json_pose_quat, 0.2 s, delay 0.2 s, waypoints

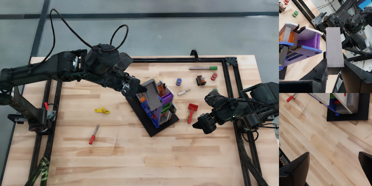R -49 -206 235, -1 60 -80, 51 -69 -52, 63. L 15 9 384, -4 -83 -55, -60 -42 68, 17. Camera -310 11 1041, 43 1 -90, 0 -100 -1
{"right": {"position": [-0.049, -0.206, 0.235], "rotation": [0.304, -0.915, -0.253, -0.078], "gripper": 0.063}, "left": {"position": [0.015, 0.009, 0.384], "rotation": [0.455, 0.831, -0.290, 0.135], "gripper": 0.017}}

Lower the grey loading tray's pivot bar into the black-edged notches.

{"right": {"position": [-0.052, -0.226, 0.226], "rotation": [0.305, -0.915, -0.261, -0.037], "gripper": 0.064}, "left": {"position": [0.034, 0.000, 0.393], "rotation": [0.450, 0.824, -0.306, 0.158], "gripper": 0.000}}
